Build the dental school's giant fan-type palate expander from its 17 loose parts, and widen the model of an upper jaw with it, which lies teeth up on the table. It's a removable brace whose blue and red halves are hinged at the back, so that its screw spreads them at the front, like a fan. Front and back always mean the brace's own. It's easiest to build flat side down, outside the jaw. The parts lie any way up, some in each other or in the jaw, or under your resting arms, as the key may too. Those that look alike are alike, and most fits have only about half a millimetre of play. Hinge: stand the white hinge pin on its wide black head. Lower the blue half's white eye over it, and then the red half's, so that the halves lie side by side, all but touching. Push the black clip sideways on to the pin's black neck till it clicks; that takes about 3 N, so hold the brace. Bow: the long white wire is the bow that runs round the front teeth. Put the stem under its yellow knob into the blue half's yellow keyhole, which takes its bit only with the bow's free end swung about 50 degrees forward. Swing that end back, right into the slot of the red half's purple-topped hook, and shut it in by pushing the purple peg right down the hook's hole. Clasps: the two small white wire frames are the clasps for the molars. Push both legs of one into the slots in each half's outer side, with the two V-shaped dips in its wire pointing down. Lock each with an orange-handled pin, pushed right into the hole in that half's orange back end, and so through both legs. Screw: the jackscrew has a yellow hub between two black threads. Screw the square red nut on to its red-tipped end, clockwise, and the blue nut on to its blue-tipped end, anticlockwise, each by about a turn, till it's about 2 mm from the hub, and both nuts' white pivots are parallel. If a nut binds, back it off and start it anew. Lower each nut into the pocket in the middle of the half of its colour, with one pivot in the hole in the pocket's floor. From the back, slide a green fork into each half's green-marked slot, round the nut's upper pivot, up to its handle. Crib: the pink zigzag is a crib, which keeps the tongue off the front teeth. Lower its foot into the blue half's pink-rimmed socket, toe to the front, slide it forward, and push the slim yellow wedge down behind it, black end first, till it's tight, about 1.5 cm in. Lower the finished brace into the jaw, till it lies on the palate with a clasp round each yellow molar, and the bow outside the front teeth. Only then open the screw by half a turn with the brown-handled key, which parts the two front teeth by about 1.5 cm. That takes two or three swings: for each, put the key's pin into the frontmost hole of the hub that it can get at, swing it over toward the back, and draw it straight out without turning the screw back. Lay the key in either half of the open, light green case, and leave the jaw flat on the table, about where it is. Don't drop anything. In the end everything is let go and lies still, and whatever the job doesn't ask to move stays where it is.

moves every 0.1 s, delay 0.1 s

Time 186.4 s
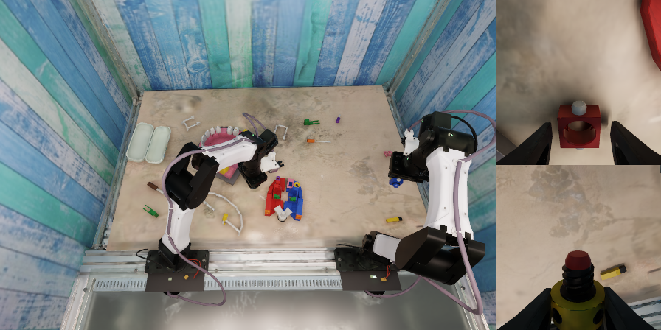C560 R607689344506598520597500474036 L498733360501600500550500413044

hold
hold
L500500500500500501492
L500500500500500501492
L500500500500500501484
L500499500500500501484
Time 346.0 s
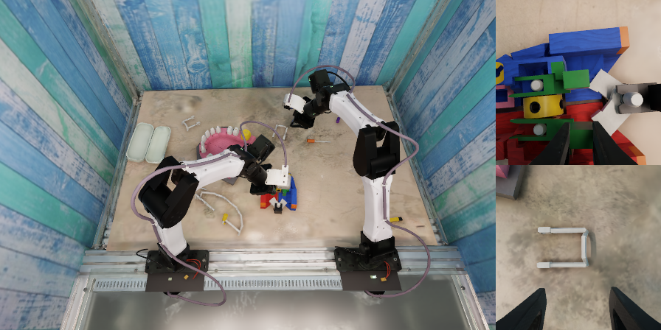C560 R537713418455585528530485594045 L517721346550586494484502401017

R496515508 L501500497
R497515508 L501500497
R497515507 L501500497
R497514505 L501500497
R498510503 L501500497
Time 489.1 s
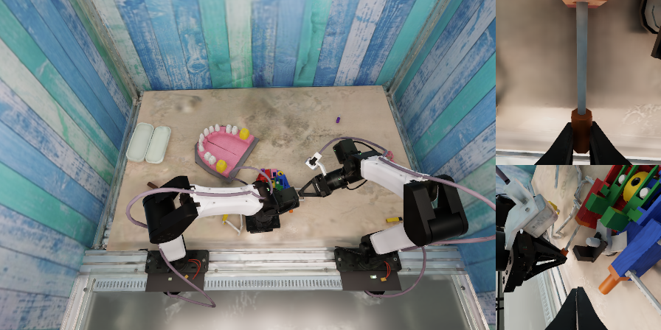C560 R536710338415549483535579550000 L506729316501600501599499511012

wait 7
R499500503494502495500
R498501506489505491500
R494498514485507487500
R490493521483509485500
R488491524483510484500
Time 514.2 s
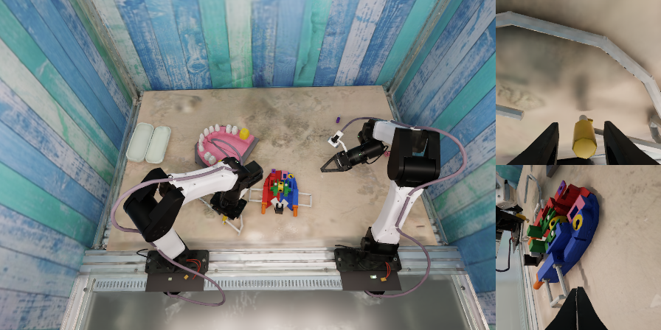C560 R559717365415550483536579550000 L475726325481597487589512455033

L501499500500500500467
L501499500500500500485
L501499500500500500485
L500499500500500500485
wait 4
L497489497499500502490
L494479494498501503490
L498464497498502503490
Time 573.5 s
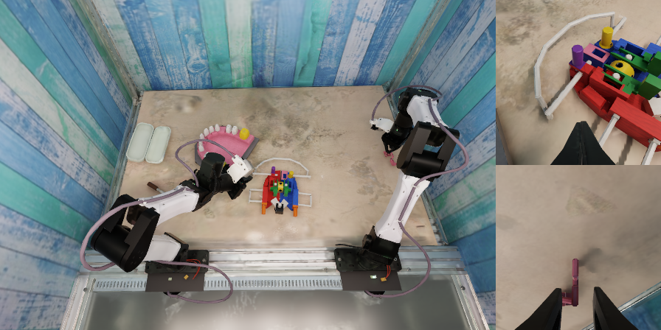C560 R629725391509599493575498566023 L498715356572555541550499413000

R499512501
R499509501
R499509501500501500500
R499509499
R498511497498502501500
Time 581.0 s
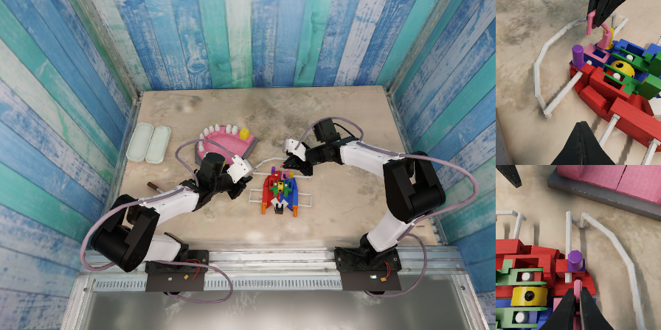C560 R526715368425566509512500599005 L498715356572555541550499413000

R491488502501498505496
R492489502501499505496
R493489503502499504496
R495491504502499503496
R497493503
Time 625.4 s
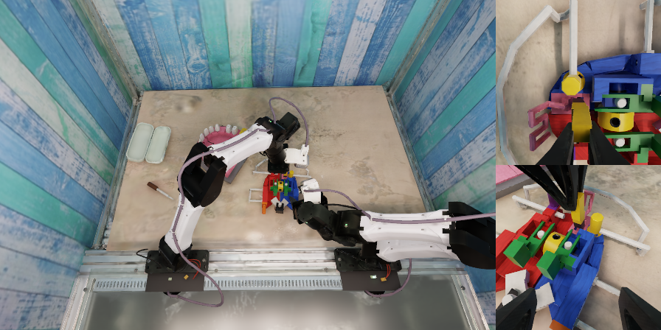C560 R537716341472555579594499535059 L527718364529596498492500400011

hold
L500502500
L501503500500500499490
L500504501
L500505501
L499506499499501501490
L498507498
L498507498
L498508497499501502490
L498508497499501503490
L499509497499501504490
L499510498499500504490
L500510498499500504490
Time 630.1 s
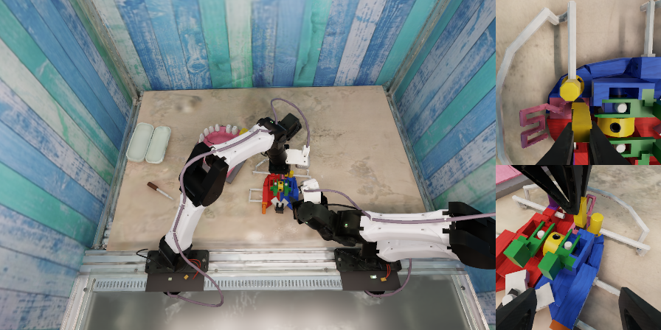C560 R537716341472555579594499535059 L527719364529596497491499400011

L497501503
L497501503
L497501503
L497501503
L497501503
L497501503
L497501503
L497501503
L497501503
L497501503
L498500503501500499490
L499500503501499500490
L499500503
L499500504
L499500505502499500490
L499499506
L499499506
L499499505
L499499505
L499499506
L499500505
L499499505
L499499505
L499500505
L499500505
L500500505
L500500505
L500500505
L500500505
L500500504
L498497500501500501490
L496494496499500501490
L495487494
L494481493498501502490
L494470494499501500490
L495460495499502497490
R501498500499497497492 L495457494499503493490
R502495499497495494492 L495457492499504490490
R503493499495492491484 L495457488499506488490
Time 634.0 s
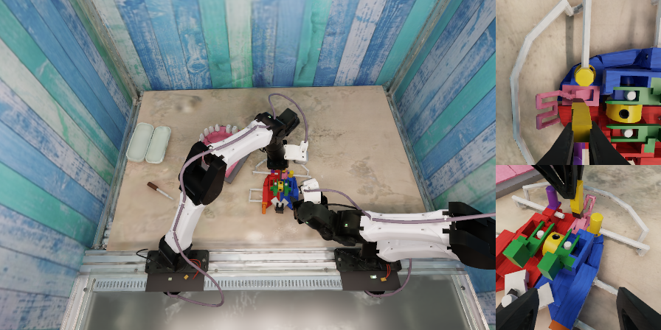C560 R538715341472556578594498535052 L524717368527596499494501400011

R502492497495490490484 L497453485499507485490
R502495500493485486484 L488451484499508479490
R502498502491480484485 L480451484500509474490
R502500506490477483490 L472456486500509470490
R500502505489474483500 L472458490501510468490
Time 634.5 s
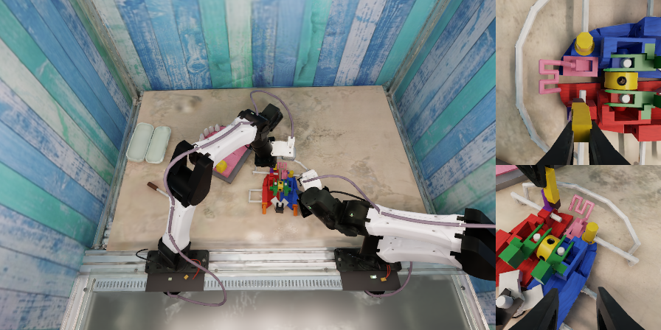C560 R539711345471564571589491545024 L513713367539592496494498400011

R497504499491478487500 L486462489502510475490
R495506498491477489500 L487468490502509477490
R495509499490476489500 L484472489503508478490
R497509500491480491500 L485473486502507480490
R494506502491477492500 L486481487501504485490
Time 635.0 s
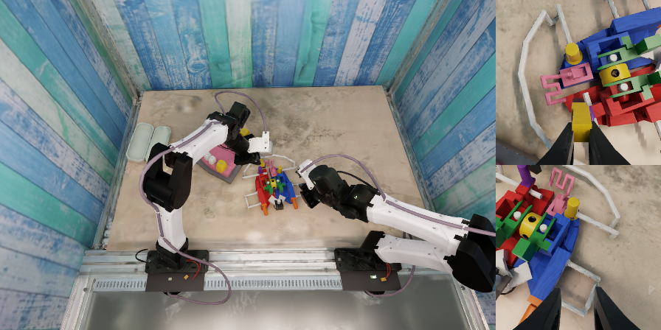C560 R541710350468574559577485561024 L501712370556582496493500400011

R493505504490474492500 L493489485500504489490
R492503510489472494500 L504485482500506489490
R489502510489470496500 L510477484502506488490
R485502508490468499500 L513471487503506488490
R483502508490467501500 L513471487503506489490
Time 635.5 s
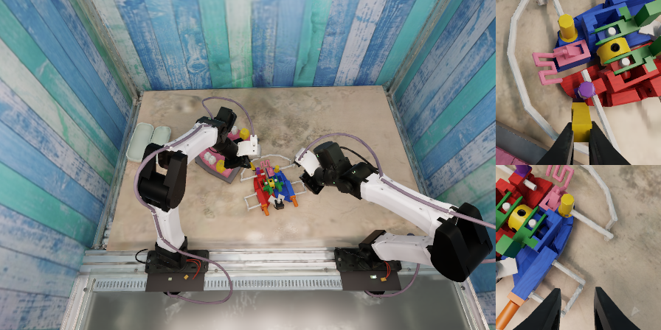C560 R540709358461582543560487579024 L496717369556582495494497400011

R480502510492467504500 L512470487502506489490
R478502511493467507500 L512470487502505489490
R475503512495468510500 L512471487502505490490
R474503513496469513500 L510475488501504491490
R473504515498471515500 L509483490499503493490
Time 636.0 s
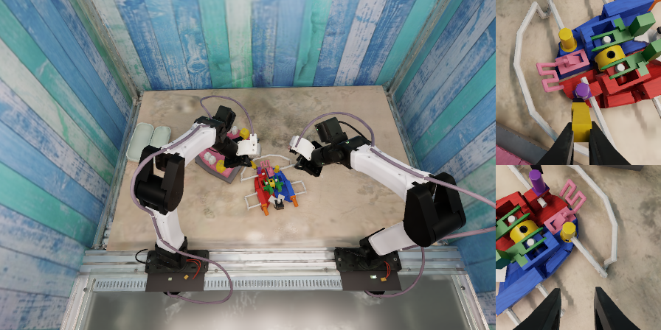C560 R535710369447581524534494594024 L497711368561580497492503400011

R473504516499474516500 L506493492497502495490
R478503507499480514500 L503500494497501498490
R480505505500485512500 L500503496
R481506504501488511500 L499504497
R481507509501491510500 L498504499
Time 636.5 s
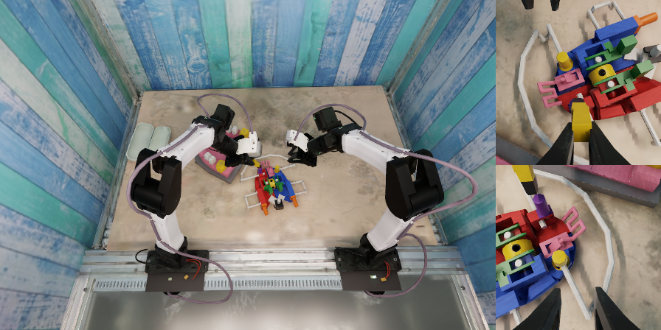C560 R530712374435575512517498599024 L499708366565575495490502401011

R484509506501493508500 L499503499
R486509502500494507500 L499503500
R487508499500495506500 L499503501
R487510496498495505500 L498503501
R487513494497495504500 L498502501
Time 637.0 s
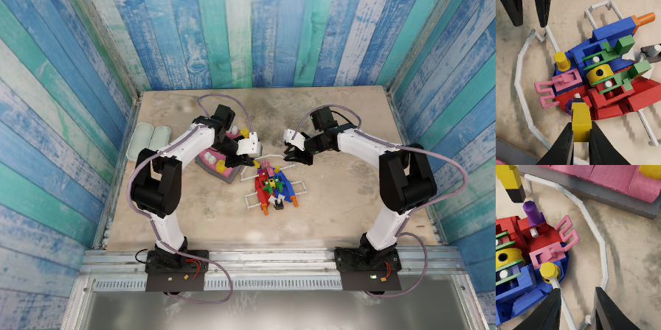C560 R527714378432573513515496599024 L499708366565576494490502401011

R488515492496495503500 L498502501
R489514492496496503500 L499502501
R489511492497496504500 L499502501
R489509491497496504500 L499502501
R490510491496496503500 L499502501
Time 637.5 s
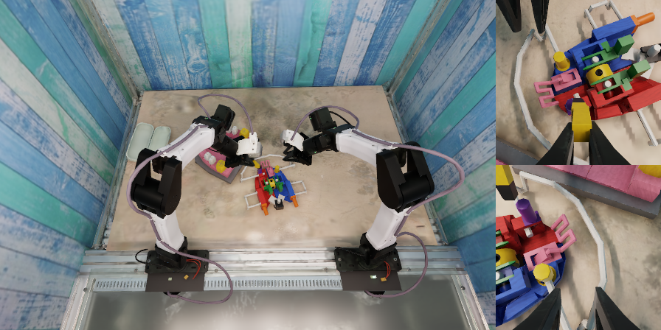C560 R527716378432572513515496599024 L499708366565576494490501401011

R491510489495496503500 L499502501
R491511489495496503500 L499502501
R492509490496496503500
R495506492497497502500
R498503495
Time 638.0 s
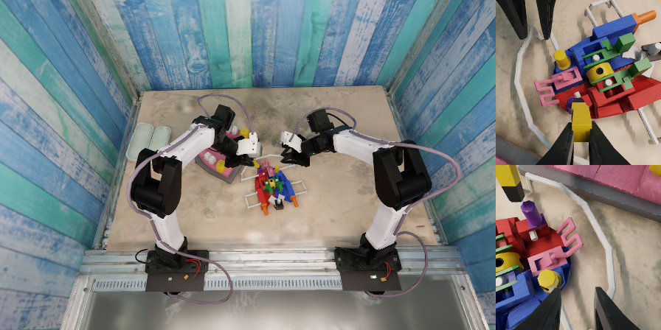C560 R525718376431571509512499599024 L499708366565576495490501401011

R499501497
hold
hold
hold
hold
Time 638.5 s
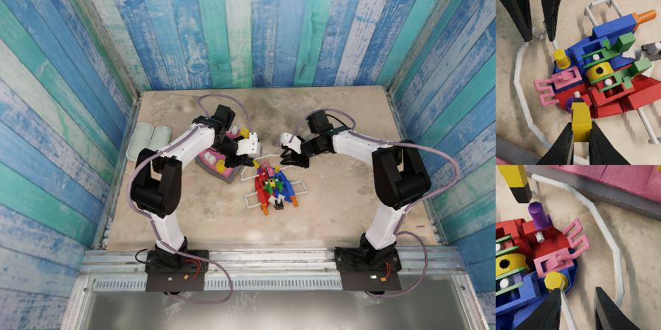C560 R524718376430571507511500599024 L499709366564576495490501401011

hold
L500495499
L499489497499501501490
R496500498500496500500 L491489495
R492501496499491500500 L485489494501501500490
R487500497499488500500 L479489493503502499490
R484495499499486500500 L473489492503501498490
R484491499500486500500 L471488490503500498490
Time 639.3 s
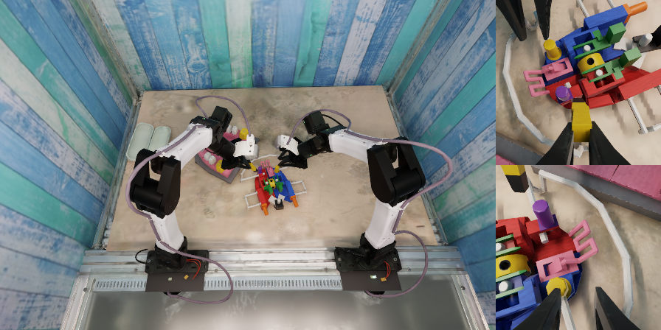C560 R521720375430571501502501600024 L494710363563578492490498401011

R485491497499486500500 L473487489503500498490
R486493495498486499500 L484486491503501498490
R487495494497486499500 L492487493502501498490
R487496494496486499500 L498488496502501497490
R487495493496486499500 L499489496502501497490
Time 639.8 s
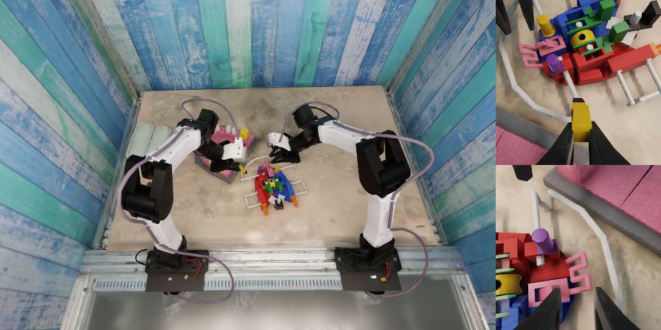C560 R514719377430571491485498599024 L487709362562578493490499400011

R488495495497488499500 L499489496502501497490
R490494495497490499500 L500488497502501497490
R492494496497493500500 L500488498502500497490
R496495496497495500500 L501492498
R499498495497498499500 L501495499
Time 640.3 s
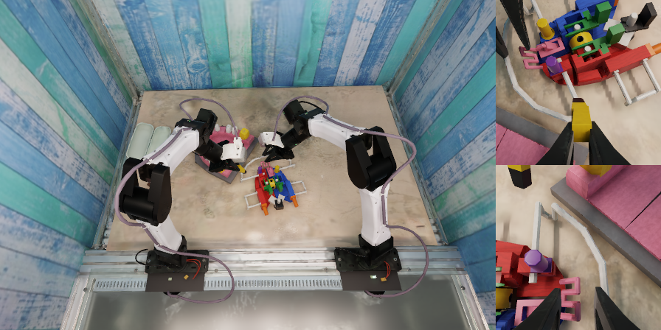C560 R509719378431571484474497596024 L487707361563577495490502401011

R499501495497499499500
R498503496497500499500
R498506497497500499500
R499506498497500499500
R500505498497501499500
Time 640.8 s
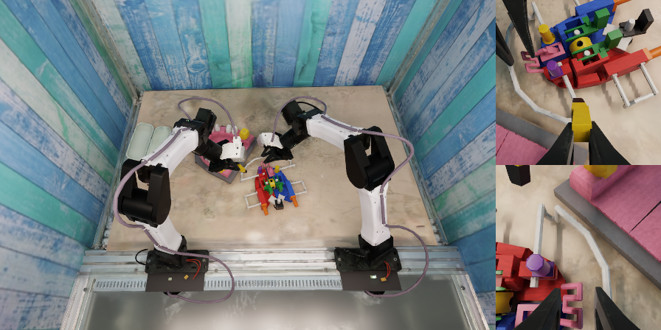C560 R508720377432571482472498596024 L487706361564576495490502401011

R500503498
R500501499
R501501498
R501501498
R501501498
R501501498
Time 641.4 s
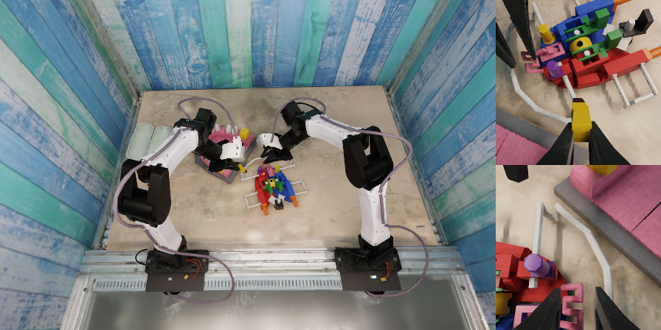C560 R508720377432571482473498596024 L487706361564576495490502401011

R501501498
R501501498
R501501498
R501501498
R501504500
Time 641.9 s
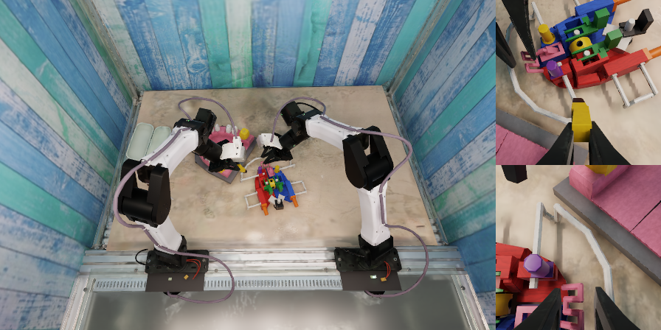C560 R508720377432571482473499596024 L487706361564576495490502401011

R500507501500499500500
R500510501
R500512500
R501508498
R500503498
R499498499503499501500
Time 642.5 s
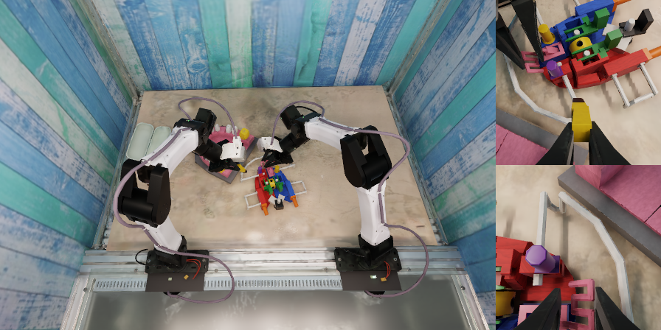C560 R509724375433571480473502596024 L487706361564576495490502401011

R500497497
R502496496
R502494495
R503492493
R504490492
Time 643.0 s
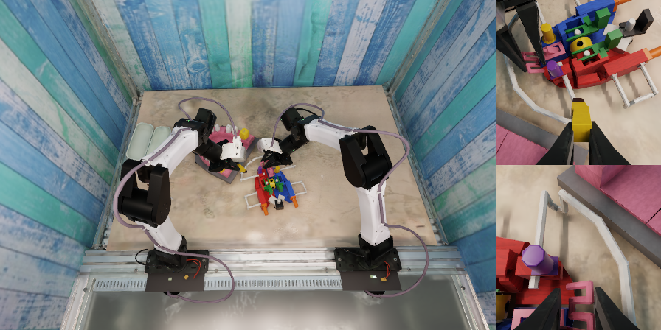C560 R508726375432570480473501596024 L487706361564576495490502401011

R503487492
R503486491
R503486490
R503486489
R502486491
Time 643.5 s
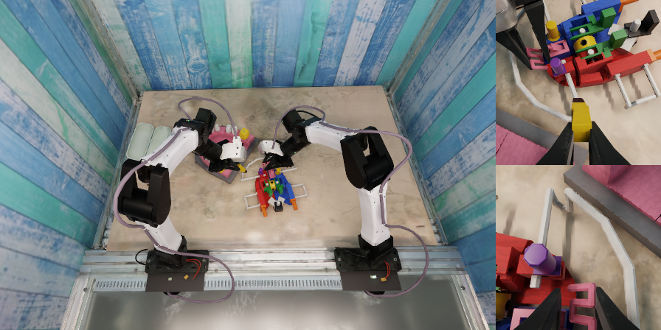C560 R509726373432570480473501596024 L487706361564576495490502401011

R501486493
R501486495
R501486496
R501486496
R501486496
R501487497
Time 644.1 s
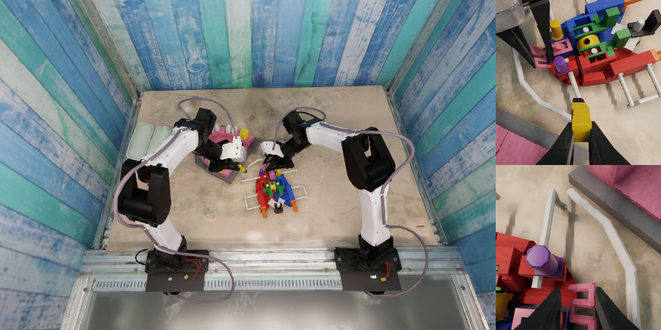C560 R509725371432571480473500596024 L487706361564576495490502401011

R501489498
R502494500
R502499503
R502501503
R502501504
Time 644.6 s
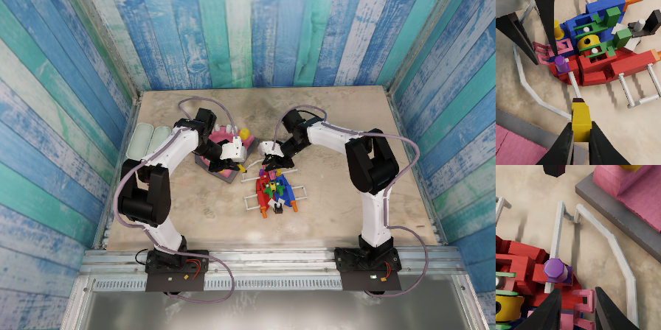C560 R509722370432571480472500596024 L487706361564576495490502401011

R502501503
R501500503
R500500502
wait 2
R500499500499500500500
R501498498
R501496496
R501495495
R502494494
R502493493
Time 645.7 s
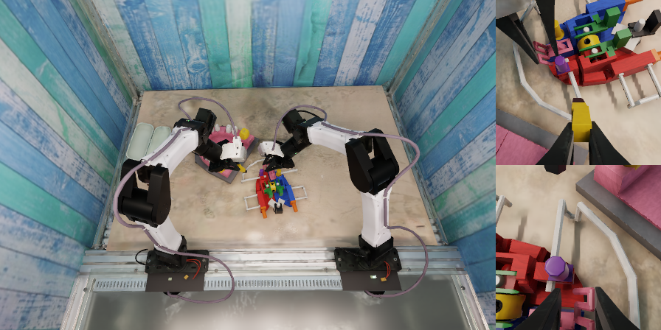C560 R510722370433571480472500596024 L487706361564576495490502401011

R502493492
R502494492
R503495493
R503496493
R502496493
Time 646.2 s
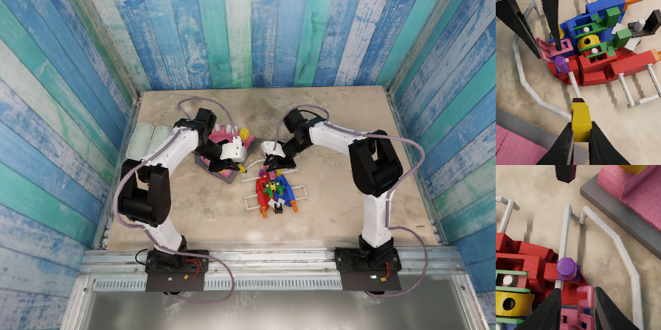C560 R510720368433571481472500596024 L487706361564576495490502401011

R502496492500500501500
R502496492
R502496492
R500496495
R499497497
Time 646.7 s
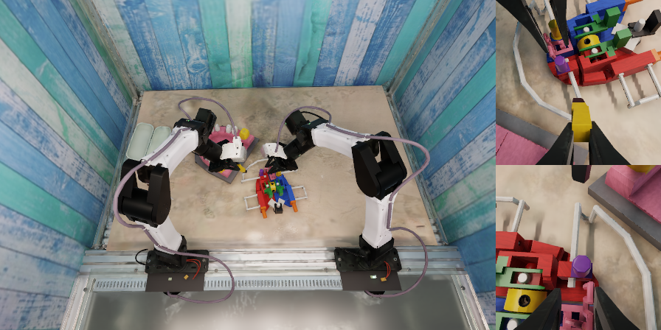C560 R512720366433571480473501596024 L487706361564576495490502401011

R498497499
R498498499
R498498499
R498497499
R497497500
R497497500
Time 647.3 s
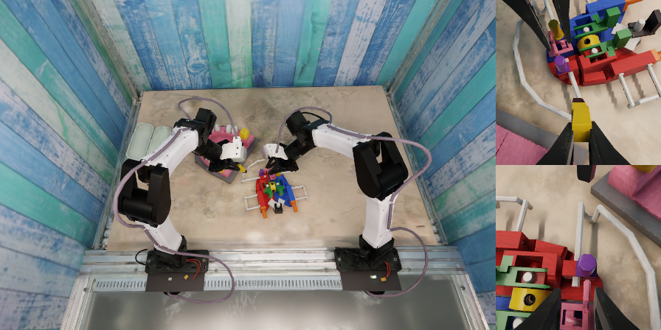C560 R512719365433571480473501596024 L487706361564576495490502401011

R498498500
R498499500
R498499500
R498499500
R498499501
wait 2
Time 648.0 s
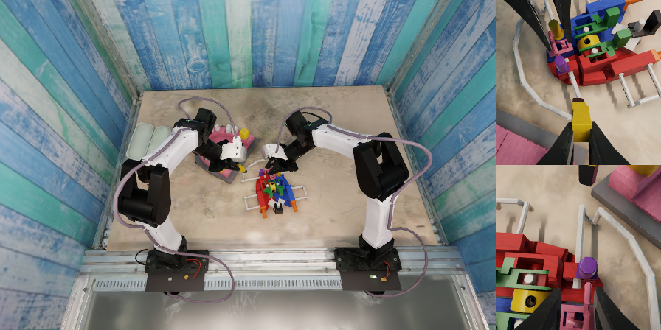C560 R512719365433571480472501596024 L487706361564576495490502401011

hold
R499500502500501500500
R499501503501503500500
R499501503501503500500
R500502503500503500500
R500502503501503500500
R501503503501504500500
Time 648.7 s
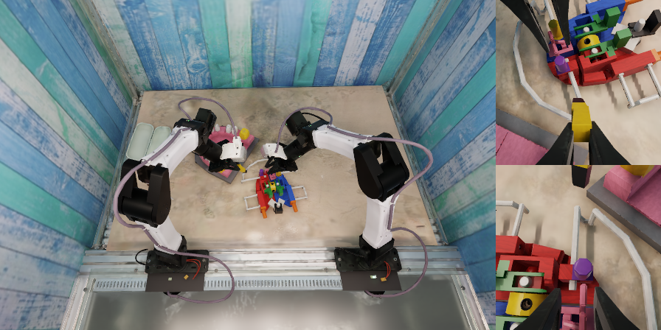C560 R511719366432571482475500597024 L487706361564576495490502401011

R501504502500504499500
R501502503501504499500
R500503504501503499500
R501506504
R502508504
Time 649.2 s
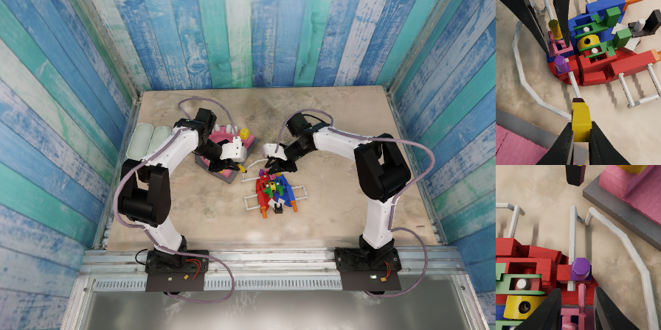C560 R511720366430570484478500598024 L487706361564576495490502401011

R503511503
R503511502500501498494
R503510502500501498494
R503509503500501498488
R503509502500501498490
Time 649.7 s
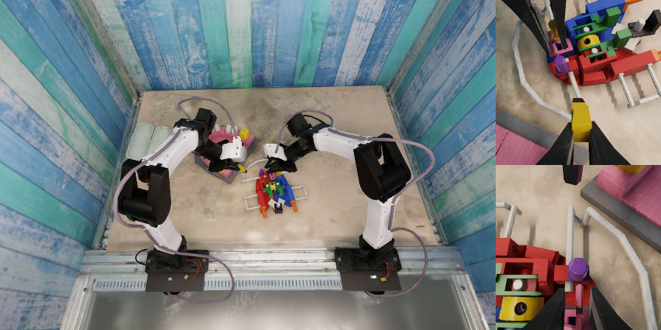C560 R511720366430570485478499598014 L487706361564576495490502401011

R503509502500501498492
R503509502499501498495
R503508502499501498495
R503508502499501498495
R503507501
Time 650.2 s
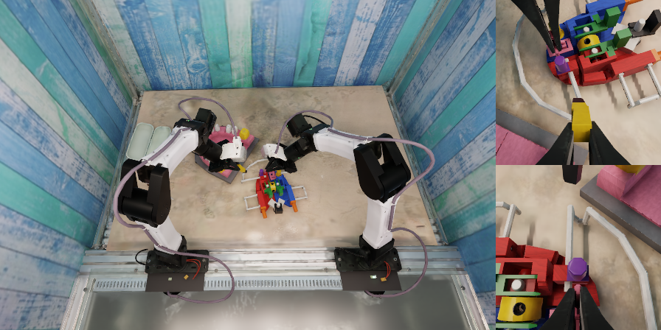C560 R511720366430570485479499598004 L487706361564576495490502401011

R502507501499501498504
R502507500
R502507500
R502507500
R502507500
R502506500
R501506500
R501506500
R501506500
R502506500
R502506500
R501506500
R501506500
R501506500
R501504500
R500502500500500500500
R500501501
R500501502
R499501503
R499500504
R498500505
R498500506
R498500507
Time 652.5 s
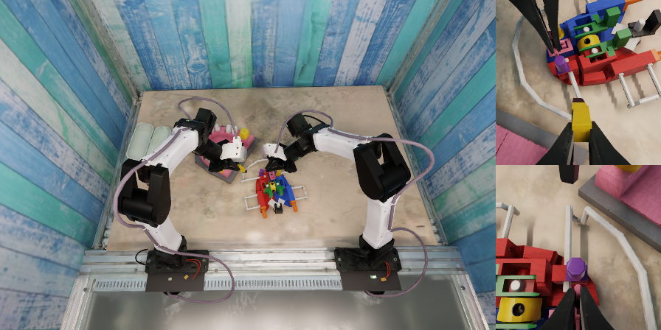C560 R511721367430570485479500598005 L487706361564576495490502401011

R498500507
R498500507
R498500507
R498500507
R498500507
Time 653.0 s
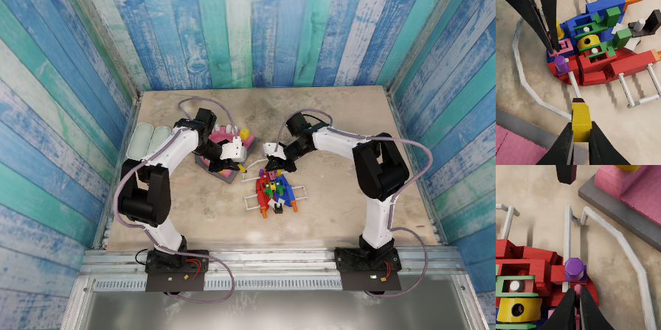C560 R511721367430570484480502598005 L487706361564576495490502401011

R498500507
R498500507
R498500507
R498500507
R498500507
R498500507
R498500507
R498500507
R498500507
R498500507
R498500507
R498500508
R498500508
R498500509
R498500510503499500500
R497500511503499500500
R497500511504499500500
R497500511504499501500
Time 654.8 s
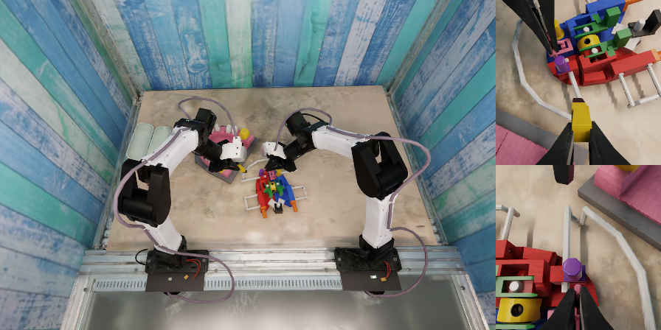C560 R511721367430570483480504598005 L487706361564576495490502401011

R497500511505499501500
R497500510505499501500
R497500510505499500500
R497500510505499500500
R497500510505499500500
R497500510505499501500
R497500510505499501500
R497500510505499501500
R497500510505499500500
R497500510505499500500
R497500510505499500500
R497500510505499501500
R497499510505499501500
R497498510505499501500
R497498510505499500500
R497498510505499500500
R497497510505499500500
R497497510505499501500
R497497510505499501500
R497497510505499501500
R497497510505499500500
R498497510505499500500
R497497510505499501500
R497497510505499501500
R497497510505499501500
R498497510505499500500
R498497510505499500500
R498497510505499501500
R497497510505499501500
R497497510505499501500
R498497510505499500500
R497497510505499501500
R497498510505499501500
R497498509505499501500
R497498509505499501500
R497499509505499501500
R497499509505500502500
R497499509505500502500
R497499509505499502500
R497499509505499502500
R497499509505499502500
R497499509505500502500
R497499509505500502500
R497499509505499502500
R497499509505499502500
R497499509505499502500
R497499509505500502500
R497499509505500502500
R497499509505499502500
R497499509505499502500
R497498508505499502500
R498498507505500502500
R498497507505500502500
R499497506505500502500
R499496505505500501500
R499496504505500501500
R499496504506499501500
R499496505506499501500
R500496505506500501500
R500496505505500501500
R499496505505500501500
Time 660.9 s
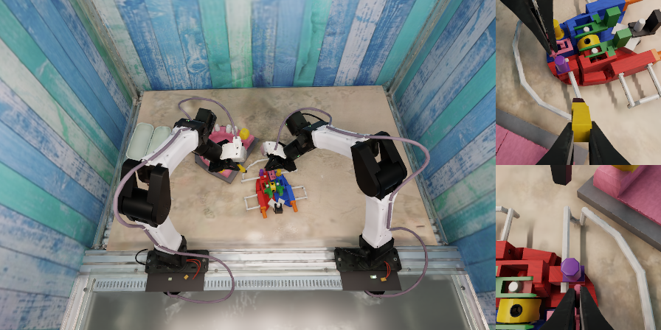C560 R511721367429569483480504598004 L487706361564576495490502401011

R499495504505499501500
R499496504505499501500
R500495505505500501500
R500496505505500501500
R499496504505499501500
R499495504505499501500
R499496504505499501500
R499495504505499501500
R499495504505499501500
R499494505506499501500
R499493505506499502500
R498492505506499502500
R498491506506499502500
R498490506506499502500
R498490506506499502500
R498490506506499502500
R498491506507499502500
R498491506507499502500
R498491505506499502500
R498491505506499502500
R498491505506499502500
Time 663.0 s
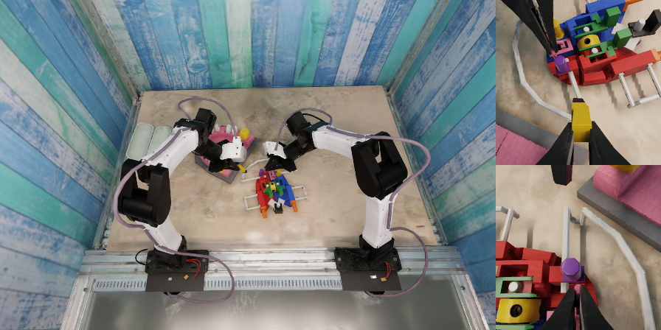C560 R511721367429569483480504598004 L487706361564576495490502401011

R498491505506499502500
R498491506505499501500
R498491504504500501500
R499492501
R500492500
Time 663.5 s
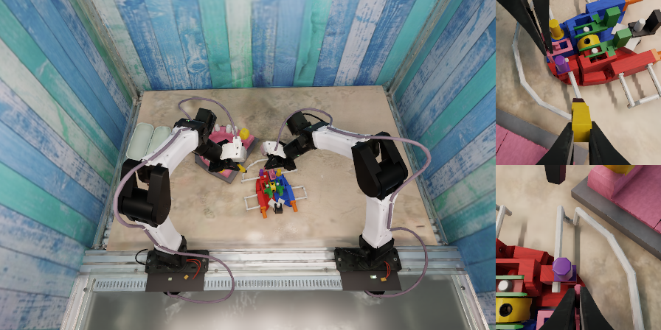C560 R510721369429569486480499598005 L487706361564576495490502401011

R499492499
R499492499
R498493498
R498493498
R498493497
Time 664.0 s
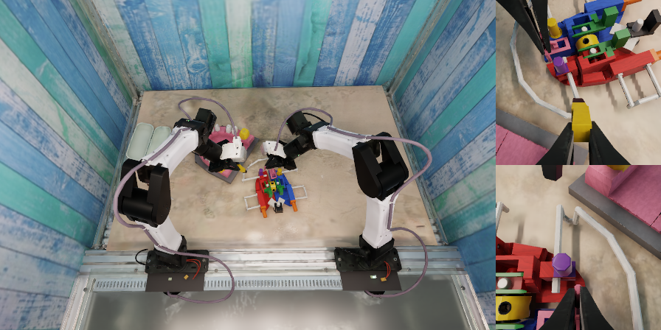C560 R511720370430570488480497598004 L487706361564576495490502401011

R498494498
R498495497
R498496497
R498497497
R499497498
R499497498
R499497498
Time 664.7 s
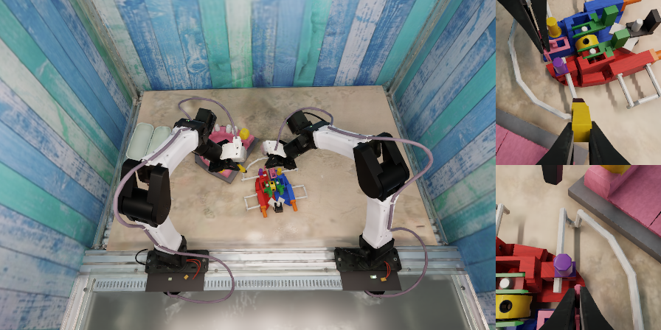C560 R511720370430570488480497598004 L487706361564576495490502401011

R498497497
R499498498
hold
hold
hold
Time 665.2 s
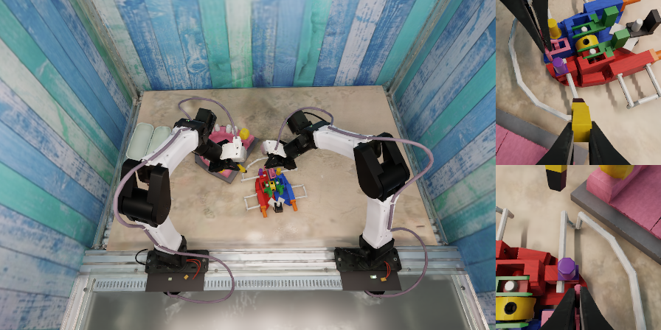C560 R510719369429569487480498598004 L487706361564576495490502401011

hold
R500502501
R501504502
R501506503
R500507503
R500507503
R500507503
R500507503
R500507503
R500507503
R500507503
R500507503
R500506503
R500506503
R500505502
R500503502
R500503502
